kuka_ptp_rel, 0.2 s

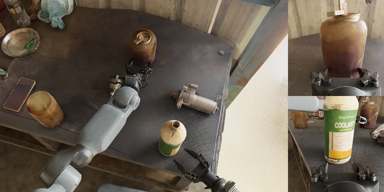R joints 90 -61 -145 103 14 1 -49, 381 -134 18, 55 76 -34, 81 -59 0, 64. L joints 26 -84 1 -53 -26 13 -21, 787 106 39, 94 -1 -35, -1 -100 0, 78. Camera 118 -34 1008, 45 8 -89, 19 -98 0

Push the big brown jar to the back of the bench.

R: GRIP(64.1)
L: PTP_REL {A1 -2.03, A2 1.10, A3 3.81, A4 1.81, A5 -4.47, A6 -1.52, A7 -1.66}
L: GRIP(77.3)
